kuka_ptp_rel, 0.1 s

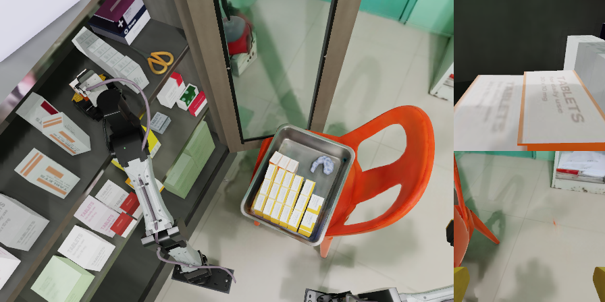R joints -64 91 94 -61 -49 -48, 275 -498 299, 84 3 -54, 2 -100 -3, 94. L joints 32 104 130 -30 -28 -1, 378 561 518, 49 87 -5, 87 -49 -1, 54. Camera -19 -5 1251, 36 19 -91, 23 -97 -11

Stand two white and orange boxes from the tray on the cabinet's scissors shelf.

L: PTP_REL {A1 -0.01, A2 0.10, A3 0.26, A4 -0.16, A5 -0.01, A6 0.00}
L: GRIP(49.2)
